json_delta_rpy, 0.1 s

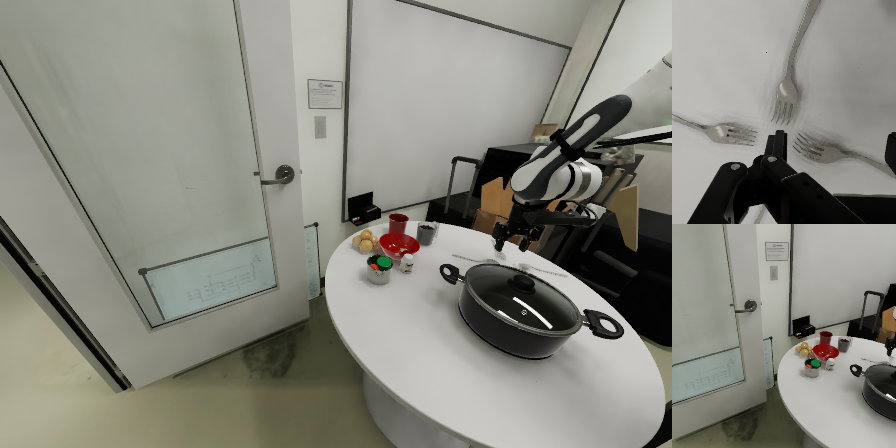R 589 -210 105, -3 -1 -100, 61 79 -2, 74. Camera 410 657 537, 72 -51 -47, -57 -82 1

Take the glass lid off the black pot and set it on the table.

{"arm": {"position": {"x": -5.1, "y": 12.0, "z": 5.5}, "rotation": {"roll": 0.1, "pitch": 0.0, "yaw": 1.5}}}
